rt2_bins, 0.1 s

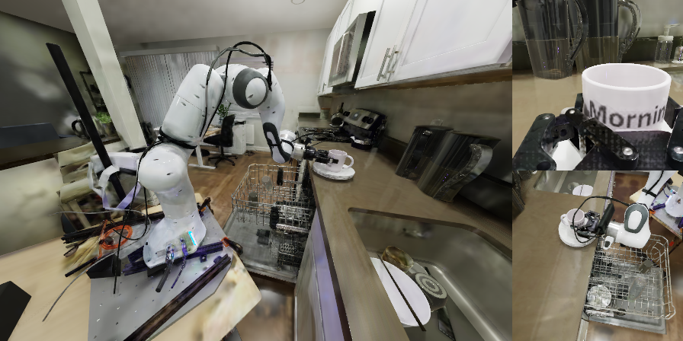R 732 -187 89, 48 -87 -3, -88 -48 0, 82. Camera -19 -501 362, 53 72 -45, 81 -58 1

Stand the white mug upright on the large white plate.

0 128 128 128 128 128 128 119
